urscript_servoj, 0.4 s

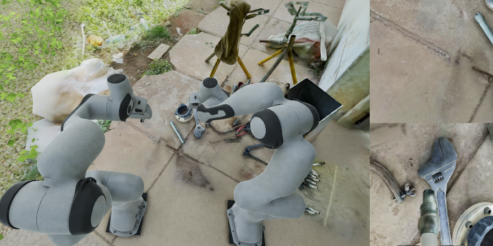R joints -6 18 30 -125 -25 150 -97, 536 -56 190, 19 3 -98, -10 100 1, 13. L joints -1 -38 0 -158 -1 120 44, 333 299 324, 1 -1 -100, 2 -100 1, 78. Camera -196 8 1134, 55 3 -83, 8 -100 1
servoj([-0.0964, 0.3209, 0.5267, -2.1892, -0.4322, 2.6204, -1.6967]) # right
rq_move(213) # right
servoj([-0.0089, -0.6665, 0.0004, -2.7517, -0.0155, 2.0929, 0.7675]) # left
rq_move(0) # left

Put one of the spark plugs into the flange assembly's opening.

servoj([0.0658, 0.4235, 0.4038, -2.0718, -0.7083, 2.7627, -1.5211]) # right
rq_move(235) # right
